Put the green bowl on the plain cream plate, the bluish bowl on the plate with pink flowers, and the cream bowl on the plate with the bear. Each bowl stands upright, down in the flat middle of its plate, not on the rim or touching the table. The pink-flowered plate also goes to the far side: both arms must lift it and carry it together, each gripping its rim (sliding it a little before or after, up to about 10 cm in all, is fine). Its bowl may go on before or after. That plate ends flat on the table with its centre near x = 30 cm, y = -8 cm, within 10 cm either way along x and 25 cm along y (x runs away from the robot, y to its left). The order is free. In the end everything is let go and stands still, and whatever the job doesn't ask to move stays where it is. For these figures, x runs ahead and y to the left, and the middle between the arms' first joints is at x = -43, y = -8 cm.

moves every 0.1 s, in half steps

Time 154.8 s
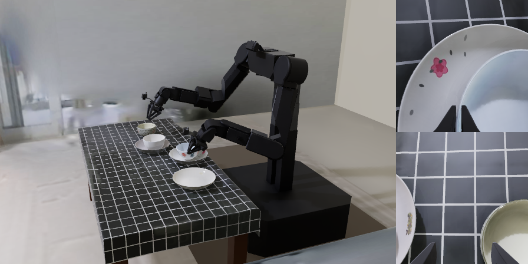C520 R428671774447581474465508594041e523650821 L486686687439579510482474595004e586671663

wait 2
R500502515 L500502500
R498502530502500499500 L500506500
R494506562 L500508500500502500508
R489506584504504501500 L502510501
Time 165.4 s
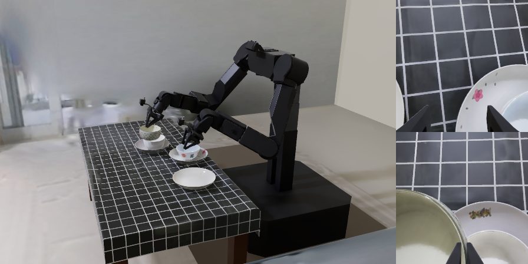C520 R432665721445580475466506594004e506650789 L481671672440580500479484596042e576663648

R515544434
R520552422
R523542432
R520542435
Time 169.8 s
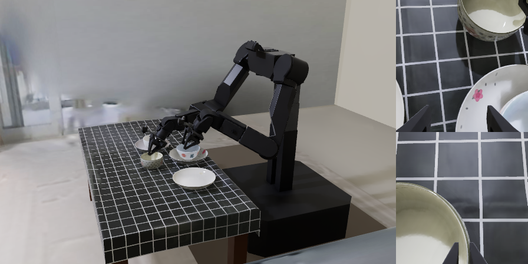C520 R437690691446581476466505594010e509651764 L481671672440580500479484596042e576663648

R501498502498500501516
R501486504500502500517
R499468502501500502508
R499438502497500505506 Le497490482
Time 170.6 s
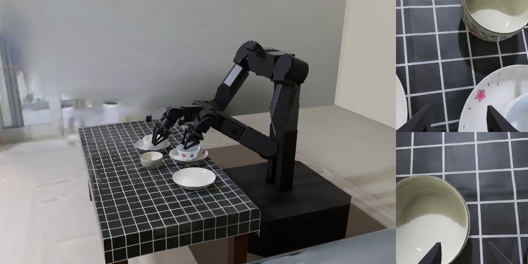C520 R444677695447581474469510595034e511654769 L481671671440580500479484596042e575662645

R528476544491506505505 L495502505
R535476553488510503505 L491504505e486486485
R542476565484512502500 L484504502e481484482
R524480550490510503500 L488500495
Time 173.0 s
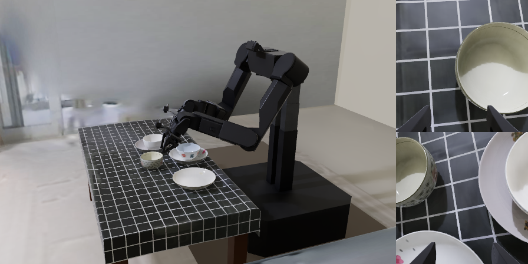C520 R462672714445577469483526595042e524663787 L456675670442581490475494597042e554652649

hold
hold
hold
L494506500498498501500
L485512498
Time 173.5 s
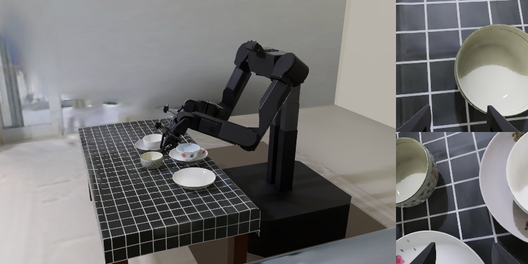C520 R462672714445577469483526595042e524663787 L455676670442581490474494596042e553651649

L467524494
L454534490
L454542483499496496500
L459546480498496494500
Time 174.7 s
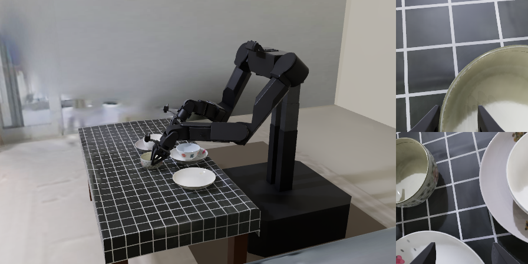C520 R462672714445577469483526595042e524663787 L443692669443581488476498597018e544648656

L497494488504496501471
L497494488504496501492
L501498487504496501494
L500498485502496501494
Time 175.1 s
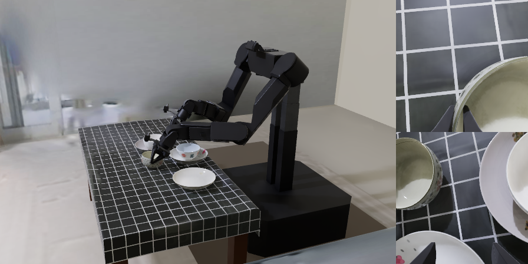C520 R462672714445577469483526595042e524663787 L443691669443581488476497597006e544647656

L499498488502496501494
L501488489
L500476494
L498450494
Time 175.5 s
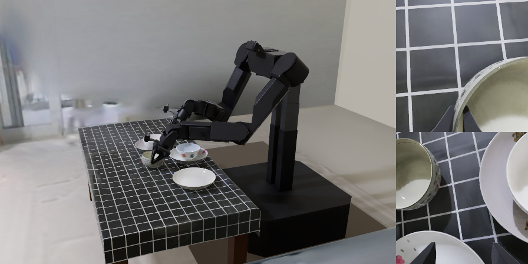C520 R462672714445577469483526595042e524663787 L444691669445583489474496597006e544647655

L495422497
L488412493498500509494
L484416488496500509494
L487444491496502507494
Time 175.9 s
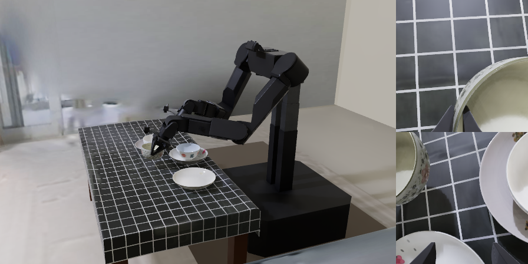C520 R462672714445577469483526595042e524663787 L443680670445583490474495596006e543646654

L492470492496502507494
L497486490
L497488490
L498490492
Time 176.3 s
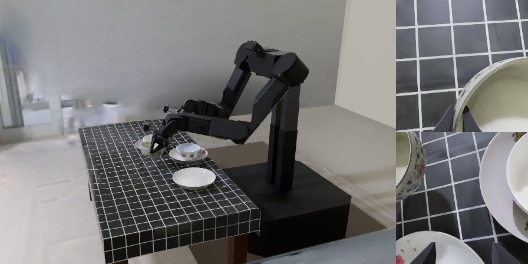C520 R462672714445577469483526595042e524663787 L443678669444582489474495596006e543645653

L498490494
L498492494
L499494498
hold
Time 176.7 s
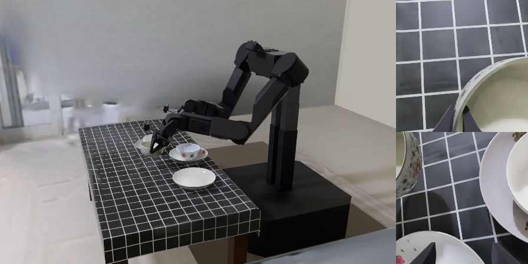C520 R462672714445577469483526595042e524663787 L443677668443581489474495596006e543645652

hold
hold
hold
L510496491
L520492482
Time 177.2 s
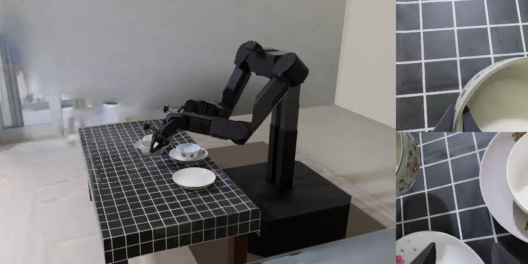C520 R462672714445577469483526595042e524663787 L444676667443581489474496597006e544645651

L540490464
L555492458
L557496460
L554490461
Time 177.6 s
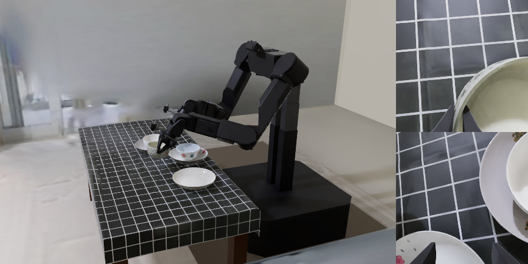C520 R462672714445577469483526595042e524663787 L453674660444582488475497597006e552647643

L554482461
L555476452
L536484463504496501494
L538490463504496501494
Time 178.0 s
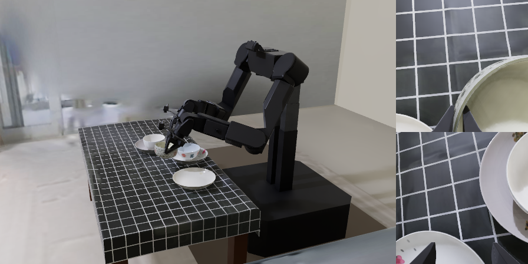C520 R462672714445577469483526595042e524663787 L462671652444582487475498597006e561648635

L548496462506498500494
L561492448507498502494
L565506433
L560510440
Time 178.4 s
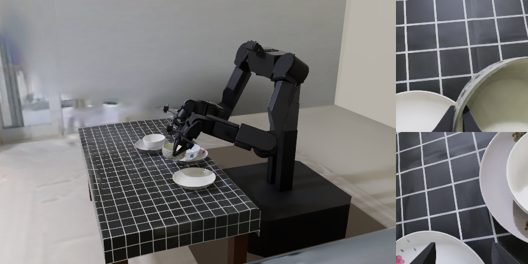C520 R462672714445577469483526595042e524663787 L472671644443582489476497597006e571649629

L559516449
L536510465
L537512461
L542514457
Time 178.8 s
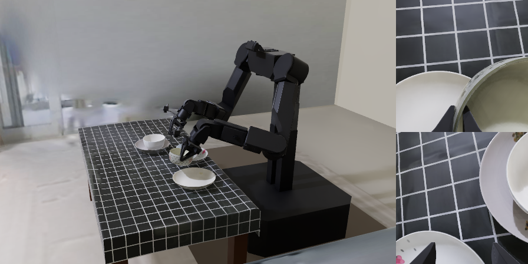C520 R462672714445577469483526595042e524663787 L480674638443581490477496597006e581650625

L558520445
L547524450501494498494
L537520461
L530514467
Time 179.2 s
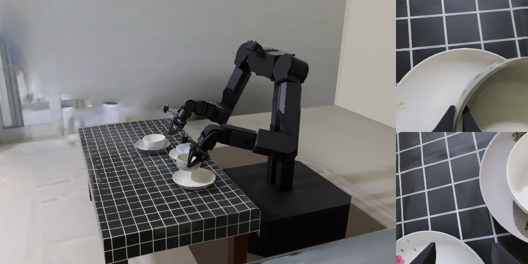C520 R462672714445577469483526595042e524663787 L488678631443581490477496597006e591649622

L537518461
L540524458501494498494
L524520473
L513518480
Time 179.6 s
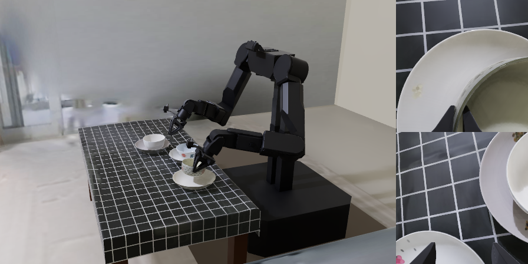C520 R462672714445577469483526595042e524663787 L493682628443582489477496597006e597649621

L510518483
L513520478504494499494
L513522480503496497494
L513516478
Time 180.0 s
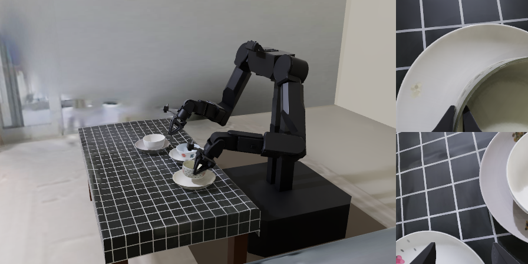C520 R462672714445577469483526595042e524663787 L494685627443582490477496597006e598649621

L509514481502494499494
L506516484502494501494
L507518486504494499494
L507514488503494497494
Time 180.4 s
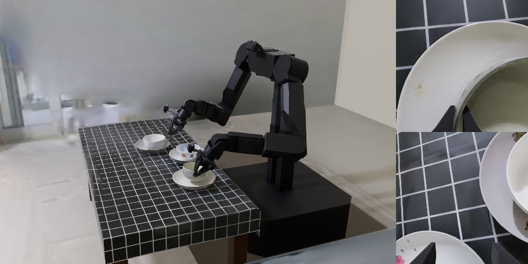C520 R462672714445577469483526595042e524663787 L494686626443582489477496597006e598649621

L504508491
L504504493
L504506493
L504504493
L502504493
L504504493
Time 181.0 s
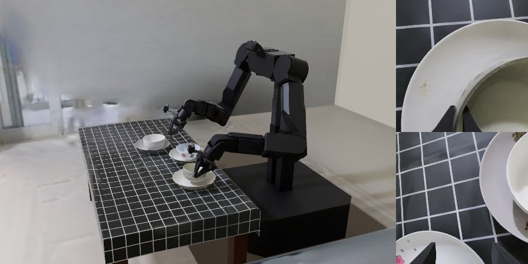C520 R462672714445577469483526595042e524663787 L495687624444582489475496597006e599649621

L503504495
hold
hold
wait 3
R514504507496504499500 L496502501
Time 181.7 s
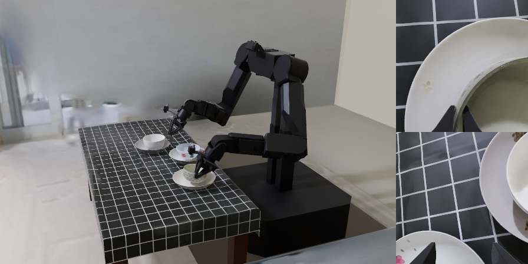C520 R462672714444577469483526595042e525663787 L495687624444582489474496596006e599649621

R529508515491506498500 L496504501
R552514525489508497500 L494506502501502502507
R570526535486510493500 L496508501
R570522535484512496500 L498508499
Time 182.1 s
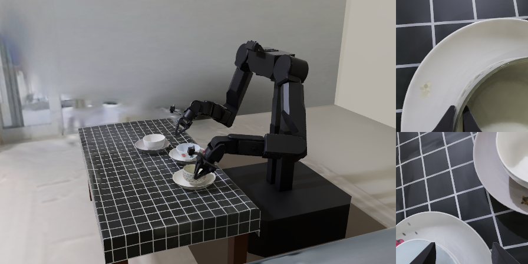C520 R471674718443575466489534593042e534667791 L494689624443582489475495597006e599650621

R570520537484512496493 L498504499499500498514
R571518535484512494493 L499502502500500500512
R575518533481512493500 L497500503500500500508
R563514526484510494500 L499496502500500500512
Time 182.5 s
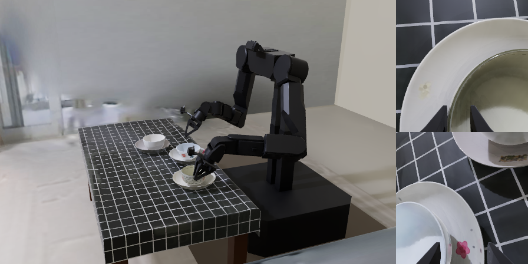C520 R483678725441572464496542590035e549671796 L494689624443582490475495597019e599650622

R555512520486510495500 L499490502500500500512
R531504506491506496500 L502462501500500500509
R520502497493502496500 L502436501
R507500494 L499420519502500506500
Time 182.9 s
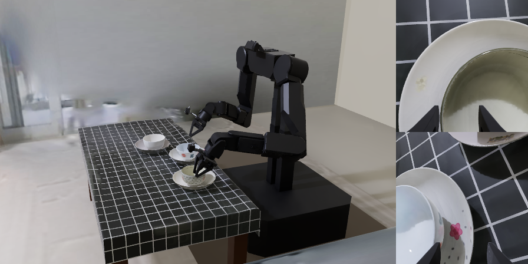C520 R488679727441571462499546589035e557672799 L495683626445583491473493596030e598650621

R505500497 L503420528502498508500
R507502496 L505448526502500506500
R507502496 L503466541506500507500
R507502496 L507478556510496506500
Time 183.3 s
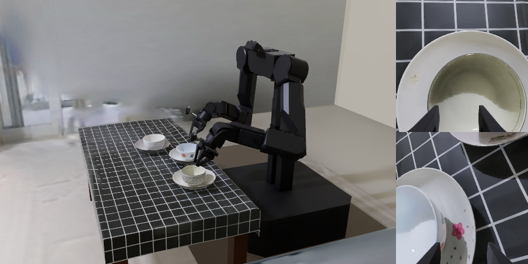C520 R488679727441571462500547588035e557672798 L496673631442581492470488595030e598650622

R504502499 L505476579513496509500
L507490564510502506500
L510498561509502504500
L511500565513496503500
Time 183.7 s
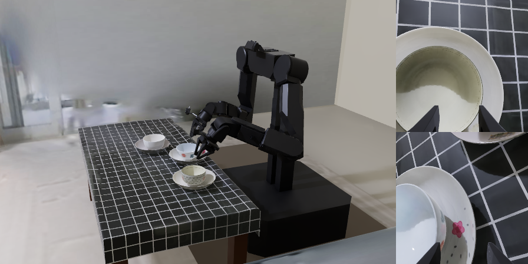C520 R488679727441571462500547588035e558673798 L496670642438579496468479592030e597655627

L511502588516498504500
L507504573511502503500
L511514570511502501500
L512524574511498503500
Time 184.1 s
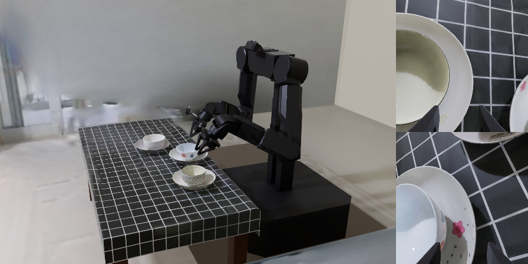C520 R488679727441571462500547588035e558673798 L497669651435576500464469588030e596660635

L513534600516502504500
L514530581512506499500
L514530573510506497500
L510526568506502500500
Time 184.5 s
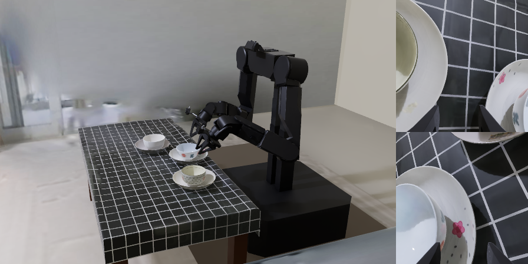C520 R488679727441571462500547588035e558673798 L498672661432573503462461584030e598665643

L513532579508504500500
L512530575508508500500
L512524559506508498500
L510520553506508498500
